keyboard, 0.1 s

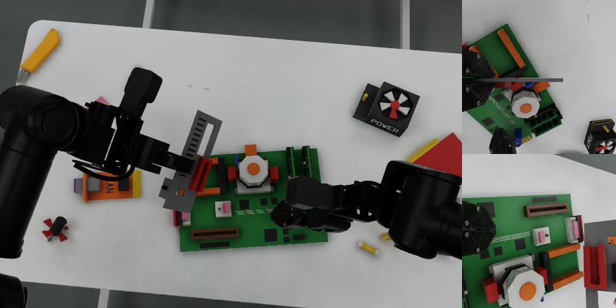R 96 1101 226, -57 82 6, 10 0 100, 0. L -81 1024 307, 53 85 5, 78 -46 -43, 4. Camera 1158, 0 95 31, 100 0 0

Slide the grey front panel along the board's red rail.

R> d1 f7 L> a7 f3 w3 k1 q2 j3 x4
